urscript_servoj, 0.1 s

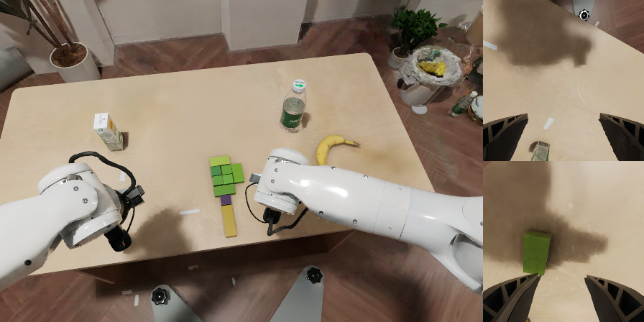R joints -23 -56 -2 -92 -40 3 76, 472 -127 52, 30 -16 -94, 46 89 -1, 43. L joints 3 -28 14 -113 29 -4 -72, 428 255 132, 30 17 -94, -48 88 0, 70. Camera 175 13 772, 47 -6 -88, -11 -99 1
servoj([-0.3963, -0.9816, -0.0295, -1.6027, -0.6971, 0.0507, 1.3333]) # right
rq_move(115) # right
servoj([0.0454, -0.4968, 0.2476, -1.9639, 0.5116, -0.0728, -1.2632]) # left
rq_move(30) # left

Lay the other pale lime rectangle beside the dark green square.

servoj([-0.3644, -0.9529, -0.0850, -1.6341, -0.6531, 0.1318, 1.3170]) # right
rq_move(111) # right
